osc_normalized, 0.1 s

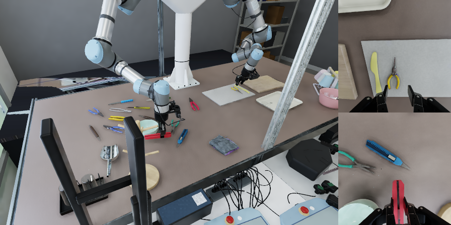R 686 -527 74, 0 -1 -100, 96 -29 0, 26. L 403 326 84, -34 1 -94, -1 -100 0, 51. Camera 1445 -870 789, -74 38 -56, 45 89 0

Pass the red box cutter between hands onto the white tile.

[-0.042, 0.164, 0.002, -0.013, 0.007, 0.145, 0.99, 0.000, 0.000, 0.000, 0.000, 0.000, 0.000, -0.17]
